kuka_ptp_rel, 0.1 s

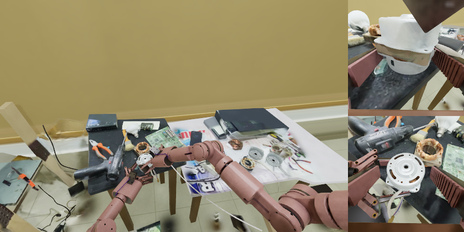R joints -59 112 79 -59 19 47 -34, 514 123 67, 40 63 -67, 85 -53 1, 81. L joints -70 -128 107 -83 -21 -12 52, 519 133 18, 92 -33 -21, -34 -94 1, 77. Torso joints 98. Base. Camera 55 -2 700, 77 0 -63, 0 -100 0

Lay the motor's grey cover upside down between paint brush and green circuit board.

R: PTP_REL {A1 0.19, A2 0.06, A3 0.09, A4 0.48, A5 0.07, A6 -0.27, A7 -0.15}
L: PTP_REL {A1 0.03, A2 1.04, A3 1.10, A4 -0.60, A5 -5.96, A6 -0.08, A7 4.99}
L: GRIP(35.5)
SET_base({forward 0.0, left 0.0, turn_left 0.07})
